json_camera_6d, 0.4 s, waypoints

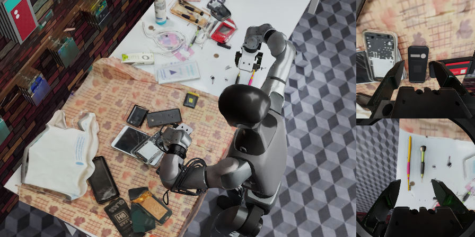R 265 -199 1955, -3 57 82, -95 -26 15, 65. L -10 130 1834, 9 41 91, 81 50 -31, 60. Camera 1684, 0 -51 -86
{"right": {"position": [0.265, -0.199, 1.955], "rotation": [-0.303, 0.775, -0.554, -0.953, -0.263, 0.153], "gripper": 0.065}, "left": {"position": [-0.010, 0.130, 1.834], "rotation": [0.577, -0.763, 0.291, 0.812, 0.497, -0.306], "gripper": 0.060}}

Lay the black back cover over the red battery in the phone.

{"right": {"position": [0.265, -0.200, 1.955], "rotation": [-0.304, 0.776, -0.553, -0.952, -0.264, 0.153], "gripper": 0.065}, "left": {"position": [-0.009, 0.141, 1.856], "rotation": [0.578, -0.763, 0.291, 0.811, 0.498, -0.306], "gripper": 0.061}}
